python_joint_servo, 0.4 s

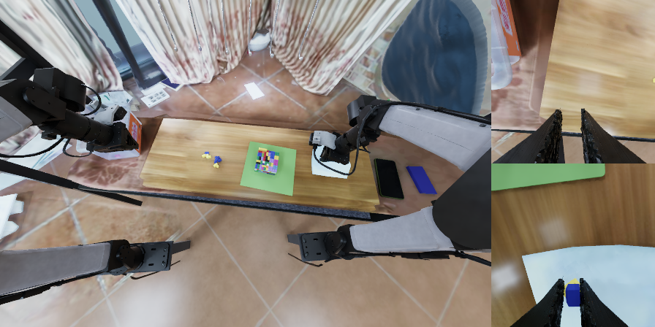R joints -10 97 63 -55 -9 -79, 292 -336 44, 4 15 -99, 93 -37 -2, 17. L joints 6 91 73 -60 9 0, 326 319 123, 22 -15 -97, 6 -98 16, 20. Camera 60 -23 555, 40 -4 -92, -5 -100 2
right.servo_j([-0.178, 1.697, 1.096, -0.956, -0.157, -1.370])
right.gripper.move(0.017)
left.servo_j([0.107, 1.589, 1.282, -1.055, 0.165, 0.000])
left.gripper.move(0.020)

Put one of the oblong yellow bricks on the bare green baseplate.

right.servo_j([-0.200, 1.725, 1.041, -0.902, -0.164, -1.425])
right.gripper.move(0.014)
left.servo_j([0.071, 1.499, 1.242, -1.096, 0.128, -0.055])
